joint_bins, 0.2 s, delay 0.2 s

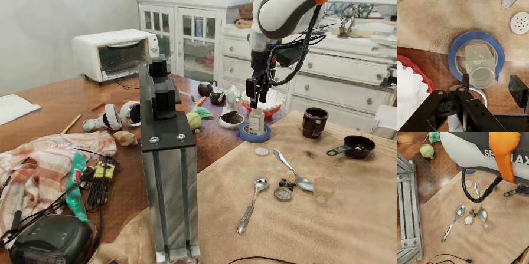R joints -17 26 -1 -103 0 129 -9, 617 -198 127, -1 0 -100, 15 99 0, 54. Camera 391 552 474, 44 -74 -51, -86 -51 0

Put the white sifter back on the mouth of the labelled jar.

133 129 130 110 127 147 136 155
